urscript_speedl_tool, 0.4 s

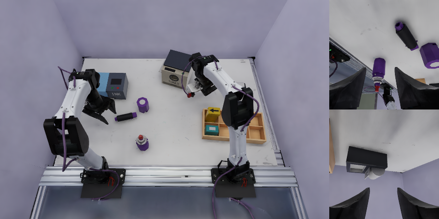R 265 821 595, 44 87 22, -42 -2 91, 58. L -267 817 395, 5 99 -10, 44 7 89, 59. Camera 957, -1 88 47, 100 1 0

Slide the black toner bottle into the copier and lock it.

speedl(in_tool([0.000, 0.000, 0.000, 0.00, 0.00, 0.00]), a=5) # right
rq_move(82) # right
speedl(in_tool([0.060, 0.024, -0.003, -0.16, -0.12, -0.67]), a=5) # left
rq_move(77) # left
